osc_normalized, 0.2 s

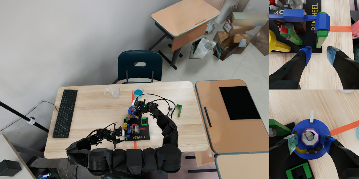R 392 -2 100, 24 66 -71, 94 -35 0, 47. L 193 73 72, 2 -71 -71, -100 -3 0, 28. Camera -87 -10 1242, 50 0 -87, -3 -100 -2

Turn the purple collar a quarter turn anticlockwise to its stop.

[0.000, 0.000, 0.000, 0.000, 0.000, 0.000, -0.04, 0.003, -0.030, -0.029, 0.000, 0.000, 0.000, 0.39]
